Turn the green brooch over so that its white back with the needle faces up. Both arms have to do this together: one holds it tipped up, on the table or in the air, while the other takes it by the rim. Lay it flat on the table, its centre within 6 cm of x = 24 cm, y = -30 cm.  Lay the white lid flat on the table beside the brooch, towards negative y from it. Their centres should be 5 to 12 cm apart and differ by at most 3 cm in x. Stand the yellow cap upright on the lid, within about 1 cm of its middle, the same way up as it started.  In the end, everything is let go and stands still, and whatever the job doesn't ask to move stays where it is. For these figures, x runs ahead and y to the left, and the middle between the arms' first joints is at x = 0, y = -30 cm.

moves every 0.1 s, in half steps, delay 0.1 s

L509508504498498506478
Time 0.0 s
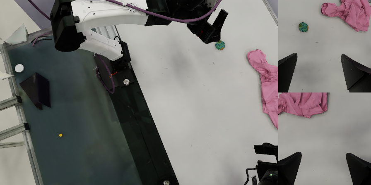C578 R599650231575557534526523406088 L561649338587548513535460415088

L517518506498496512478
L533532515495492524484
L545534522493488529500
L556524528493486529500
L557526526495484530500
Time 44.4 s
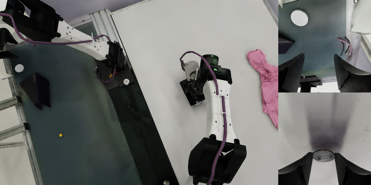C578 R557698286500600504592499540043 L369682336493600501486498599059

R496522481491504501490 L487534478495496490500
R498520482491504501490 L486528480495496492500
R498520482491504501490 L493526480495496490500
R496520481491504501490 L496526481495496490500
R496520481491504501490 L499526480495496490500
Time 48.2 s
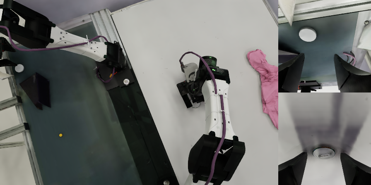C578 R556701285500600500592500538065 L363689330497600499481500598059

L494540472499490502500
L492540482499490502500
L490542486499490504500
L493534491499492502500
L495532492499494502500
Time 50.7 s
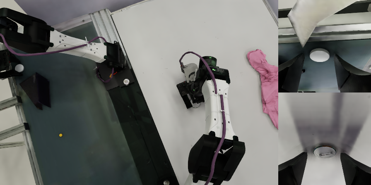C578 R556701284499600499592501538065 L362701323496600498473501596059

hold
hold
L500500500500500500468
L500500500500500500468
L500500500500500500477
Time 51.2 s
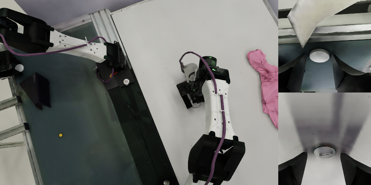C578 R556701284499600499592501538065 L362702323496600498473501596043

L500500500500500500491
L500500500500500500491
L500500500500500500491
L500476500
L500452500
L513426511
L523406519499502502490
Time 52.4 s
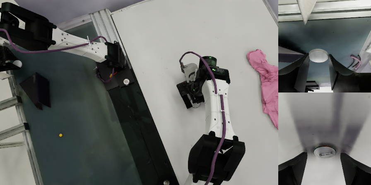C578 R556701284499600499592501538065 L367690325498600498473501596037

L558416544501508503490
L563424543501508503490
L570430540501508503490
L584432543502508501490
L569436539501508503490
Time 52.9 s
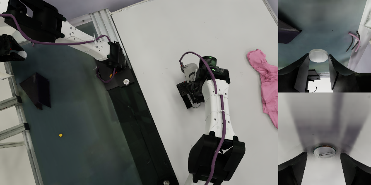C578 R556701284499600499592501538065 L379680331500600498477502597037

L569438537502508505490
L574446535503508503490
L593452536502508501490
L571454532503508503490
L574458530502508505490
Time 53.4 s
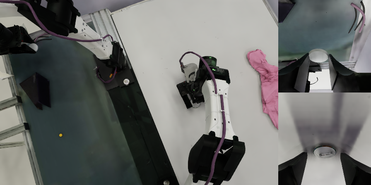C578 R556701284499600499592501538065 L394673337501600498481502598037

L577466527503508503490
L594474529502508501490
L573472528503508503490
L571474527504508506490
L576480525502508505490
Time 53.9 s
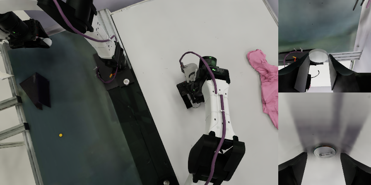C578 R556701284499600499592501538065 L407670339502600498485502599037

L594490527504510501490
L574486526503510503490
L570490524504510506490
L572496523505510504490
L591504524504512501490
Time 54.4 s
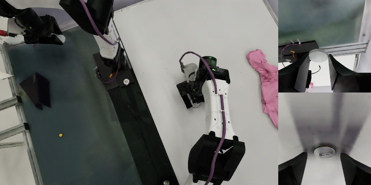C578 R556701284499600499592501538065 L421670342502600498490502599037

L573498521504510501490
R500492500 L571498523505512504490
R500482500 L575504522504514501490
R500474500 L592514522503518499490
R500476496 L574508520504514500490
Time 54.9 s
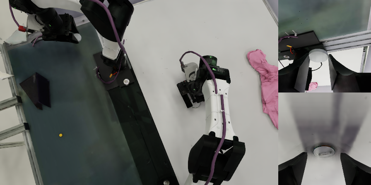C578 R556700285500600500592500538065 L436672345502600498498502600037

R489464489498498499500 L571506521504516500490
R482452485 L577506523503518499490
R476436484 L593512527503524497490
R456420481500494500500 L598506529503528499490
R439410475503492499500 L596500530503530497490
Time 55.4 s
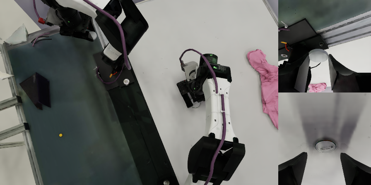C578 R555697284499600498592501539065 L451675349500600498513502599037

R442416472503494499500 L577496523501522496490
R437418463504494500500 L575496518500524496490
R435430452 L578498515498526495490
R446448451498498499500 L571496510498524495490
R438452444497496501500 L573496506498526495490
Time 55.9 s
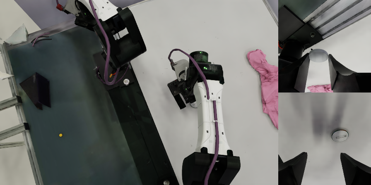C578 R545685282500600501590500544065 L464676355499600499535501594037

R433454440497496501500 L574496503498528495490
R444462440 L568496500498526495490
R441458437498496499500 L572496497498530495490
R439458434500496500500 L572496495498532495490
R450466436 L565496493498528495490
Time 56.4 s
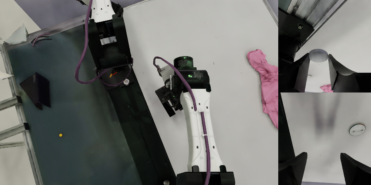C578 R533679275500600500587500549065 L476676358498600500553501585037

R445468430498496499500 L570496490498532495490
R445470425498496499500 L570496490495532496490
R454478429 L564496490495530496490
R449476427500494500500 L570492490497532497490
R448478424500494500500 L575486494500534496490
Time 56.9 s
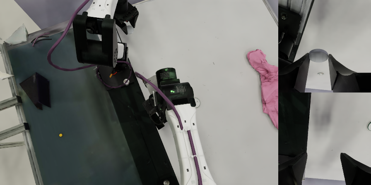C578 R523675265500600500584500554065 L488677357498600497572503569037

R455482432 L569484498501530496490
R449484438502494501500 L578478502504532495490
R449486442504496501500 L584474504507530494490
R451492443502496501500 L585472502507530494490
R448490452504494501500 L591474496505530493490
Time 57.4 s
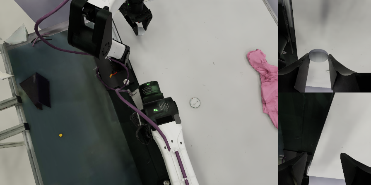C578 R513672255500600500581500559065 L501676355496600496586505550037

R448490463506496502500 L593474493504528495490
R446494467506496502500 L600474485504530495490
R461496472 L576476491503520493490
R458496482507498503500 L574478485503518493490
R455496489509498504500 L575480477502518494490
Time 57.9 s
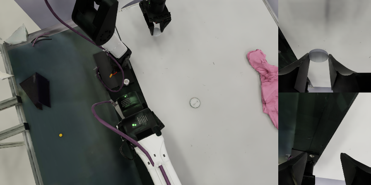C578 R502671250499600502576499564065 L516674353495600498595505532037

R443494493511496504500 L592478467502526494490
R450494496511498504500 L580480470502522494490
R448492506511498504500 L574480468502518494490
R445492515513500505500 L574482462502518494490
R435492520512498507500 L585482451502522494490
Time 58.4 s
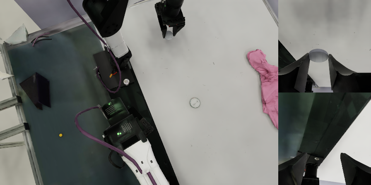C578 R493670248497600505574499567065 L529673348495600500598505519037

R445500515511498504500 L570484458501518496490
R447502516509500504500 L566486457502516494490
R444502517509500504500 L566486450502516494490
R434500522511500506500 L577486437502520494490
R445500520511500504500 L565486448502518494490
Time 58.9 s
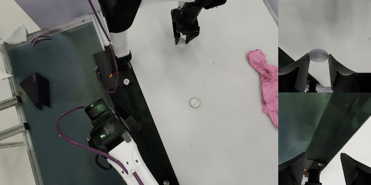C578 R483670250494599508571498570065 L542674340495600501600505506037

R446502518511500506500 L559490447502516494490
R443502519511500506500 L554490442501514496490
R433502524512498507500 L563492430501518496490
R443502521511500504500 L553492439501516496490
R443504519511500504500 L546494436503514497490
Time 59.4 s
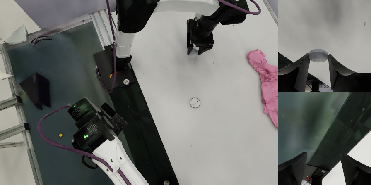C578 R472671252491599512569498572065 L553675329496600502600504493037

R443504519511500506500 L541494432503514497490
R435504520512500507500 L550494420502518494490
R444504517511500506500 L539496431501516496490
R441506514511500506500 L532500433501514496490
R440506516511500506500 L532500429501512496490
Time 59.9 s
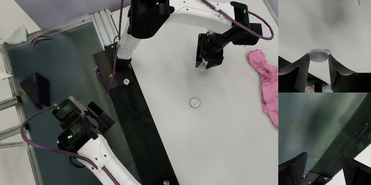C578 R462672254488598514567497574065 L560677316496600503598505483037

R432506517512500509500 L537500414502516494490
R441506514510500508500 L533498425502514494490
R440508511510500508500 L527502425502514494490
R438508511510502508500 L522504425502512494490
R429508512512500509500 L525506413502516494490
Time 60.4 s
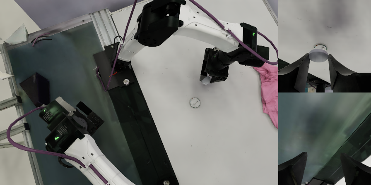C578 R451674255485597516566497575065 L565681302496600504597505474037

R441508510510500508500 L520502424502514494490
R440512505510500508500 L517506423502514494490
R440512507509502510500 L512508423502512494490
R429512507511500511500 L512512413502514494490
R438510506509500510500 L510508423500514494490
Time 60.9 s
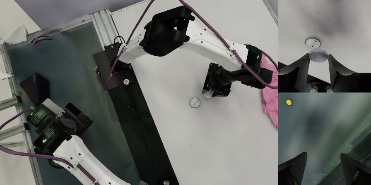C578 R442677255482597518564498577065 L567685290497600505594505466037

R437512502509500510500 L507512421500514494490
R438514500509500510500 L503514424500512494490
R429514501511500511500 L504518412500514494490
R439512502509500510500 L501514423500512494490
R432518498509500510500 L497526428500512494490
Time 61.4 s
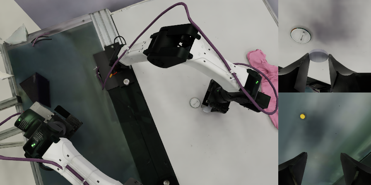C578 R431681254478596519562498578065 L567691275498600506591505458037

R431522495508502512500 L498532439500508494490
R429522494510502512500 L499536446498508493490
R433526491510500512500 L499532459500506496490
R442526495508500512500 L497520473
R448520502510502512500 L496510488
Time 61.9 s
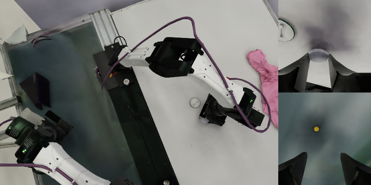C578 R422687250475595520560499580065 L567698266500600506589502454037

R455518504508504512500 L494508493
R460514504509504510500 L491508495
R465514502507502509500 L491508495
R471516502508502507500 L491508495
R475516503506502507500 L489510496
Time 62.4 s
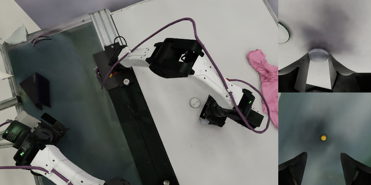C578 R416690249472594521560500580065 L568699265502600505589501454037

R480520503506502507500 L489510496
R485526501505502504500 L489510496
R489526500 L489506496
R492520499 L489506496
R491514501 L489504496
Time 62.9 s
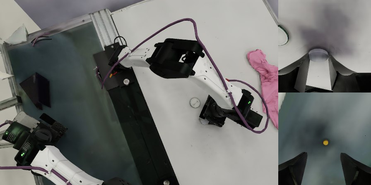C578 R414692250469592522560500580065 L568701266501600505589501454037

R494514500 L489502496
R494514498 L489500496
R494514498 L489500496
R494514498 L489500496
R496514499 L489500496
R496514499 L489500496
R496514500 L489500496
R496514500 L489500496
R496514499 L491500496
R496514499 L492500499
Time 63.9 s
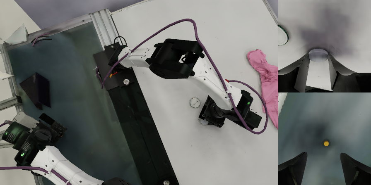C578 R414692250469592523559501580065 L567701265502600505589501453037

R496514499 L496500500
R496514499
R496514499
R496510499
R496504500
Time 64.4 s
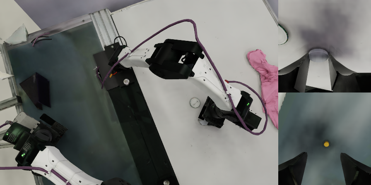C578 R414693249469592523560500580065 L567701265502600505588501453037

R497502503
R497502503
hold
hold
hold
R500506504502502501476 L497500501500500500523
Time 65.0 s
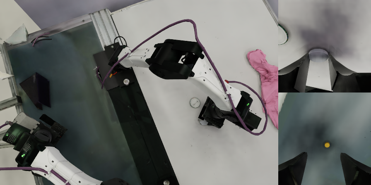C578 R414693249469592523560500580065 L567701265502600506588501453037

R502512507500502500476 L499500502500500500523
R503522508500502500483 L497500501500500500520
R504528512
R504534512 L505500498
R504532512 L505500498
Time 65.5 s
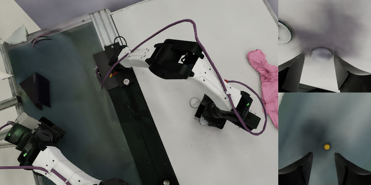C578 R414696249469592524560500580042 L566701265500600507588503453059

R501528509 L505500498
R499524508 L505500498
R499522508 L505500498
R499514508 L505500498
R502514507 L505500498
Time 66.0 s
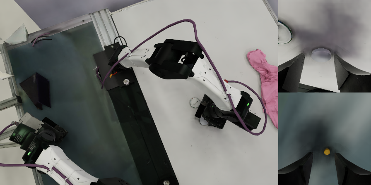C578 R414701249469592524560500580042 L566701265500600507588503453059

R502514507 L505500498
R502514507 L505500498
R502514505 L505500498
R504512506 L505500498
R505508504 L505500498
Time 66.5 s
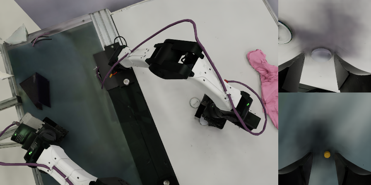C578 R413702250468592524560500580042 L566701265500600507588503453059

R505506504 L505500498
R505508504 L505500498
R504506506 L505500498
R504506506 L505500498
R505506504 L505500498
R504506506 L505500498
R504506506 L505500498
R504506506 L505502498
R505506504 L505500498
R504506506 L505500498
R505508504 L505500498
R504508506 L505500498
R504508506 L505500498
R504506506 L505502498
R505506504 L505500498
R506504507501500498464 L505500498
R507504509501500498464 L504500500
R507504509501500498476 L504500500
R507504509 L503502499
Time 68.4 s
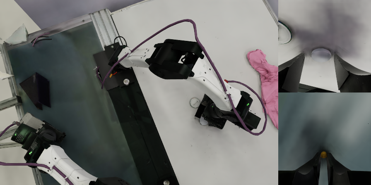C578 R413702250469592524560500580010 L566701265500600507588503453059

R507504509 L503502499
R507504509 L504500500
R505504508 L504500500
R505504508
R506502507 L503500499
R506502507 L504500500
R506504507 L504500500
R504504506 L503500499
R505502504 L504500500
R505502504
R505502504 L503500499
R505502504
R505502504
R505502504 L503500499
R503502503
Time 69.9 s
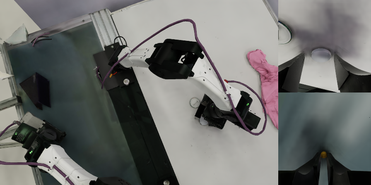C578 R414702250469592524560500580010 L566701265500600506588503453059

R503502503
hold
L504500500
hold
R503484499 L504486500
R503464499 L503474499
R525434512497502497490 L501442509500504500500
R549404523498504495490 L497412518498508499500
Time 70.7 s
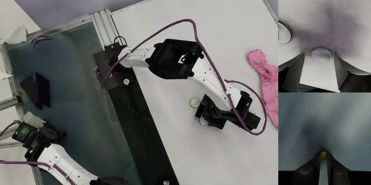C578 R415702251470592524560499580010 L566701265500600506588503453059

R568400530498506495491 L495400536498512499500
R582402527496506494491 L485398556496516499500
R583396519497506497491 L480400574496518499500
R555400506 L483422566497514501500
R556408498501502503491 L476440570499516504500
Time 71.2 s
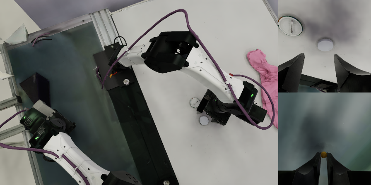C578 R429693260479595523565496575010 L565688272503600505585500448059

R567422493497502501491 L469456570498518506500
R583430495495502496491 L461458579498520506500
R565434497 L474454563497516503500
R567432498497502501491 L480448559494516500500
R571434488497502501491 L478452558494518500500
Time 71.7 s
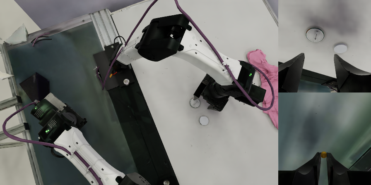C578 R440687263483596522568495573010 L562686282501600506582503442059

R585434485496504500491 L469458570494520504500
R563436486 L476462557495516502500
R565436486497504503491 L477460555493516502500
R567442481495502502491 L471464553493518502500
R581448473492502499491 L468464563492518503500
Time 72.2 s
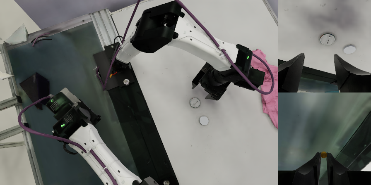C578 R455682264488597521571494570010 L558683293500600506577504436059

R566450474493502502491 L476464551493514502500
R566448472495502502491 L477464549491514501500
R569450466495502502491 L471466547493518502500
R581454460491504501491 L465468557492518503500
R564456467493504502491 L473468548493514502500
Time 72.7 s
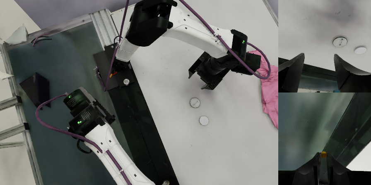C578 R470679262494598517573493568010 L555680304500600505572504431059

R564456467494504504491 L473468548491514501500
R567462459494502504491 L472470545492516503500
R582466452490504503491 L467470554492518503500
R562464460494504504491 L473472543492514503500
R561464463494504504491 L471472542492516503500
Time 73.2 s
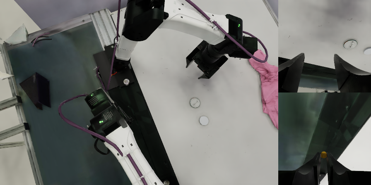C578 R486676260497599514577494563010 L553679314500600504569503427059

R561472457494504504491 L469472542491516501500
R577476450490506505491 L466472551490518503500
R560476454492504505491 L469472542491514501500
R562474460495506507491 L474472541491514501500
R561480457495506509491 L472474541493516502500
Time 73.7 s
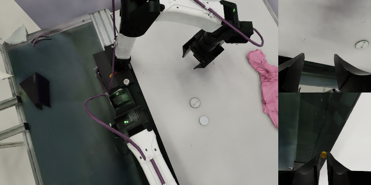C578 R498674257499599510581495559010 L550677322499600504565504424059

R572486451493508508491 L469476548492518503500
R555484461496506509491 L471476538493514502500
R556486466498508510491 L470474540491516501500
R555492468499508513491 L466474545491518501500
R555496468499508515491 L469472548491516501500
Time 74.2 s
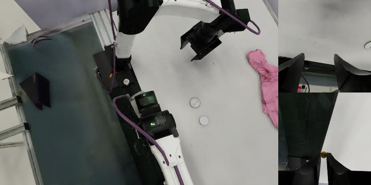C578 R512675252499600507585497553010 L547677330498600503560504420059

R564498484504512517491 L468474545491516501500
R563500498511512517491 L471476536491516501500
R544500502511508517491 L476476523491514501500
R544502515515508516491 L481478510492510499500
R543502527521508519491 L485478501492508499500
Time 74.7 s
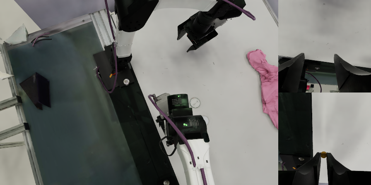C578 R530678251496600507591501541010 L544676339497600503555504416059

R540502530521508517491 L487478495493506497500
R548504537524508516491 L487478495492504499500
R550504543525506514491 L488478493493502497500
R553510546527506514491 L488478493492502499500
R559516542525508514491 L488478493492502499500
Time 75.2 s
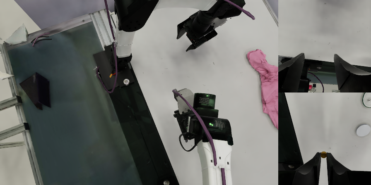C578 R541679256492598518594501533010 L544676339497600503553504416059

R560522540524508511491 L488478493492502499500
R560524540526506510491 L489478494493502497500
R537516533522502509491 L489478494493502497500
R532518529521500508491 L489478494493502497500
R524518526519498507491 L488478493492502499500
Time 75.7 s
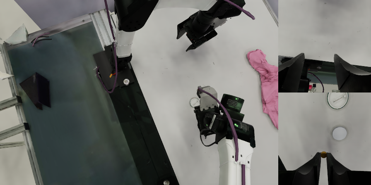C578 R557684261493596528597500524010 L544676339497600503553504416059

R523522524519498507491 L488478493492502499500
R521522519517500506491 L489480496494502498500
R516514519517500506491 L493484497494502498500
R507508520515498506491 L494486498
R499508519514496508491 L494486498
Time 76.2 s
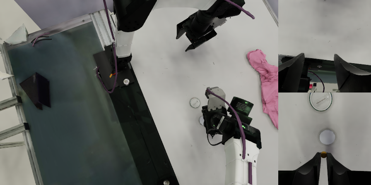C578 R565689263494594534598499521010 L543675339497600502553503415059

R492510514512496507491 L494486498
R489514511510496508491 L494486498
R488512510510496508491 L494486498
R489512513510496508491 L494486498
R487508512511496506491 L496488499
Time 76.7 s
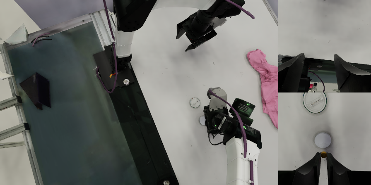C578 R566692263494593535598499521010 L543675339497600501553502415059

R485504511509496505491 L498490499
R485498511508496507491 L501492498
R485496511508496507491 L503496499
R483494511508496507491 L504496500
R483494511508496507491 L504496500
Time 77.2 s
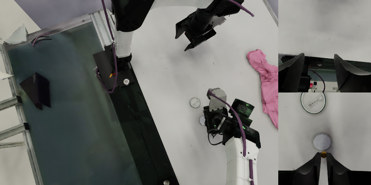C578 R566694263494593536598498521010 L542674339497600499552501415059

R483492511508496507491 L504496500
R483492511508496507491 L504496500
R483492511508496507491 L504496500
R483492511508496507491 L504496500
R483492511508496507491 L504496500
R486492510509498505491 L504496501
R489494506505498504491 L504496501
R492494503 L504496501
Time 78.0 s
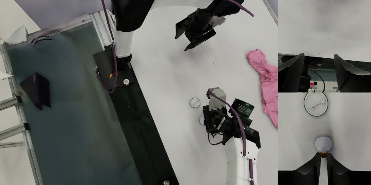C578 R565694264491592538598500522010 L542674338497600499552501415059

R495492502 L506496502
R496492500 L506496502
R496492500 L506496502
R496492500 L504498501
R496494500
